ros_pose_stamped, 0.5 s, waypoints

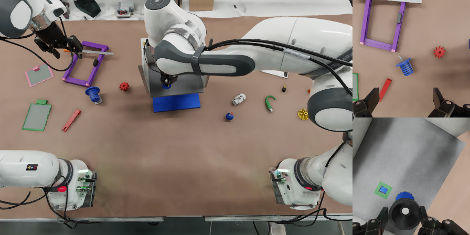R 387 68 250, -1 -1 -100, -80 -59 2, 52. L 435 453 332, 0 1 -100, 0 -100 -1, 83. Camera -51 23 935, 35 0 -94, 0 -100 -1
right_pose: {position: {x: 0.3867, y: 0.0683, z: 0.2499}, orientation: {x: 0.893, y: -0.451, z: -0.005, w: 0.007}}
right_gripper: {position: 0.0516}
left_pose: {position: {x: 0.4348, y: 0.4534, z: 0.3320}, orientation: {x: -1.000, y: -0.002, z: -0.002, w: 0.003}}
left_gripper: {position: 0.0825}

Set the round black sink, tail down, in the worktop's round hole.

right_pose: {position: {x: 0.3879, y: 0.0696, z: 0.2417}, orientation: {x: 0.892, y: -0.451, z: -0.002, w: -0.001}}
right_gripper: {position: 0.0115}
left_pose: {position: {x: 0.4355, y: 0.4532, z: 0.3300}, orientation: {x: -1.000, y: -0.002, z: -0.001, w: 0.003}}
left_gripper: {position: 0.0822}
